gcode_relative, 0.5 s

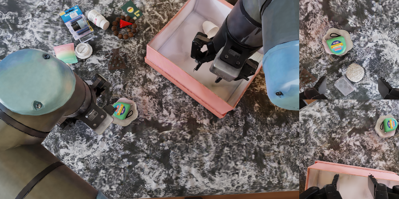R 480 -172 257, -3 8 -100, 52 85 5, 52. L 423 134 186, 14 7 -99, -75 66 -6, 88. Camera 299 -12 702, 25 -3 -97, -4 -100 2

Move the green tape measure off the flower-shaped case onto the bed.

T1 G91 G1 X33.2 Y45.8 Z-54.9 A3.7 B10.4 C-9.4 S37.7
T2 G91 G1 X13.9 Y-56.3 Z-78.7 A-3.0 B6.6 C15.5 S82.2
